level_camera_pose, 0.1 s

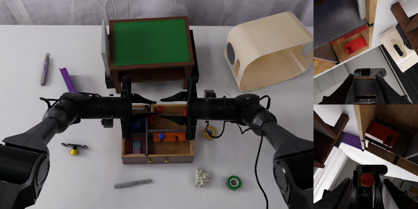R 28 844 413, -88 42 22, -1 44 -90, 37. L -18 852 418, 86 46 22, 1 -44 90, 23. Camera 972, 0 89 45, 100 0 0
R507711353412542522499544410037 L496713354586546522501456590023

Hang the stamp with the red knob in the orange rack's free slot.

R505713354412543522499544410036 L496713355586545522501456590000
